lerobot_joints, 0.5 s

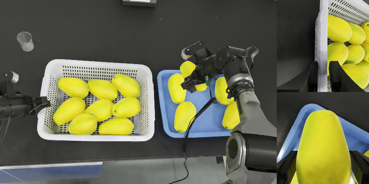R joints -8 104 -78 6 58 -43, 385 -326 136, 27 6 -96, 53 -84 10, 66. L joints -6 87 -40 -59 35 34, 302 150 105, 39 -54 -75, -3 -82 57, 15. Camera -3 -1 859, 42 -17 -89, -6 -99 16
{"right_j1.pos": -7.6, "right_j2.pos": 103.6, "right_j3.pos": -78.0, "right_j4.pos": 6.5, "right_j5.pos": 57.9, "right_j6.pos": -42.6, "right_grip.pos": 68, "left_j1.pos": -6.5, "left_j2.pos": 86.9, "left_j3.pos": -40.0, "left_j4.pos": -59.1, "left_j5.pos": 35.0, "left_j6.pos": 33.5, "left_grip.pos": 15}

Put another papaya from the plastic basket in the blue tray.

{"right_j1.pos": -17.9, "right_j2.pos": 117.4, "right_j3.pos": -79.2, "right_j4.pos": 9.0, "right_j5.pos": 49.2, "right_j6.pos": -58.4, "right_grip.pos": 50, "left_j1.pos": -6.5, "left_j2.pos": 87.2, "left_j3.pos": -39.6, "left_j4.pos": -58.6, "left_j5.pos": 34.8, "left_j6.pos": 33.5, "left_grip.pos": 0}
